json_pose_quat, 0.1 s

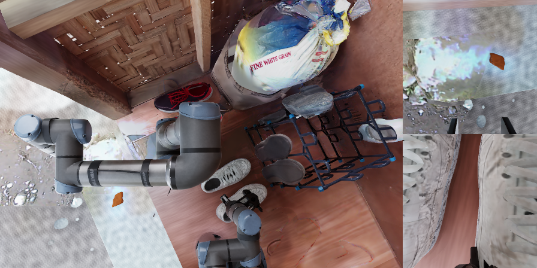R 156 -37 88, -13 12 -98, 23 -96 -15, 6. L -311 420 274, -15 -22 -96, -5 -97 23, 43. Camera 143 207 1368, 3 7 -100, 90 -43 0
{"right": {"position": [0.156, -0.037, 0.088], "rotation": [0.067, -0.989, -0.118, 0.058], "gripper": 0.006}, "left": {"position": [-0.311, 0.420, 0.274], "rotation": [0.114, 0.990, -0.035, -0.070], "gripper": 0.043}}

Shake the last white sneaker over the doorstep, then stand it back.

{"right": {"position": [0.156, -0.040, 0.051], "rotation": [0.067, -0.988, -0.123, 0.061], "gripper": 0.000}, "left": {"gripper": 0.044}}
